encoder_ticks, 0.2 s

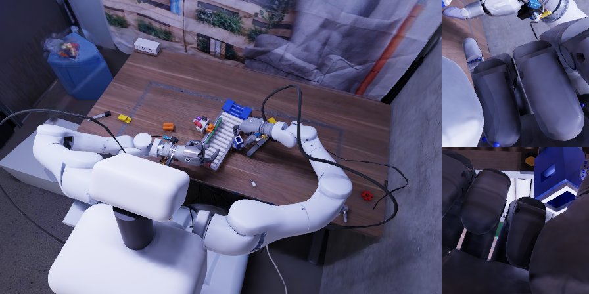R joints 14 -57 -92 -84 -19 37 7, 524 -81 103, -6 18 -98, -72 -69 -8, 52, tips -56 -133 241, -52 -199 242, -19 -136 143, 4 -133 146, 21 -137 140. L joints 10 69 95 -113 127 29 28, 424 15 140, 92 -39 -10, -33 -87 37, 44, tips -85 139 217, -84 193 218, -35 142 113, -14 142 110, 7 145 107. Camera -170 -242 1221, 48 18 -86, 34 -94 0
2209,1396,996,1094,1828,2472,2126,52,-56,-133,241,-52,-199,242,-19,-136,143,4,-133,146,21,-137,140,2165,2834,3130,762,3490,2375,2363,44,-85,139,217,-84,193,218,-35,142,113,-14,142,110,7,145,107

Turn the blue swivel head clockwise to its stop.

2185,1357,995,1014,1840,2372,2117,51,-56,-133,241,-52,-199,242,-19,-135,144,4,-133,146,21,-137,140,2165,2834,3130,762,3490,2375,2363,47,-85,139,217,-84,192,217,-35,142,114,-14,142,110,7,145,107
